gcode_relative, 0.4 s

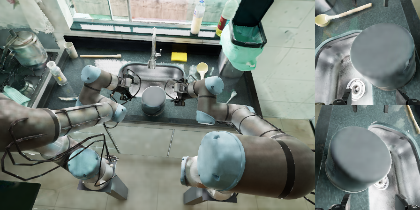R 414 -54 140, 37 49 -79, 91 -3 40, 70. L 421 157 139, 33 -51 -79, -91 4 -41, 69. Camera -167 6 968, 52 2 -85, 7 -100 2

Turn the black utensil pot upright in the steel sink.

T1 G91 G1 X0.9 Y7.9 Z-28.3 A0.0 B0.0 C0.0 S70.4
T2 G91 G1 X-1.5 Y-4.8 Z-29.0 A0.1 B0.0 C-0.1 S69.6
